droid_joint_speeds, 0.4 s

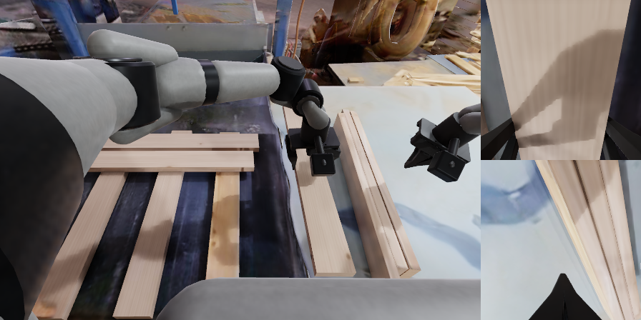R joints -67 76 -70 -89 -31 -51 -37, 440 -325 114, 15 24 -96, 48 83 28, 0. L joints -70 9 -72 -75 -25 -32 -72, 468 -107 79, -1 -7 -100, 1 100 -7, 66. Torso joints 709. Base. Camera 64 60 505, 70 0 -71, 0 -100 0

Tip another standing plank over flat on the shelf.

[0.00, -0.26, -0.01, 0.00, 0.19, -0.01, -0.17, 1.00, -0.09, 0.54, -0.16, -0.44, 0.20, 0.39, 0.09, 0.72, 0.000, 0.000, 0.000, 0.000]
